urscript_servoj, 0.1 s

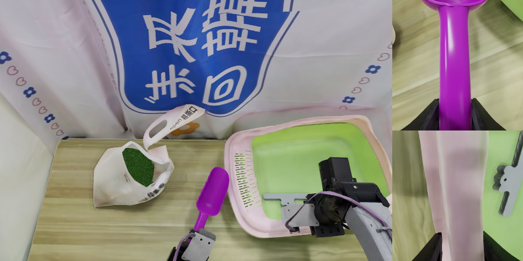R joints 2 84 59 -64 0 -96, 239 -300 123, 0 0 -100, 99 15 0, 31. L joints -80 96 54 -34 -41 -52, 163 14 100, 67 -7 -74, -31 -93 -20, 26. Camera 71 -5 943, 45 3 -89, 6 -100 0
servoj([0.0404, 1.4658, 1.0225, -1.1257, -0.0004, -1.6798]) # right
rq_move(168) # right
servoj([-1.3946, 1.6838, 0.9437, -0.5851, -0.7075, -0.9061]) # left
rq_move(182) # left

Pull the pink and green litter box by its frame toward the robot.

rq_move(170) # right
servoj([-1.3972, 1.5691, 0.9278, -0.5586, -0.7524, -0.7928]) # left
rq_move(255) # left
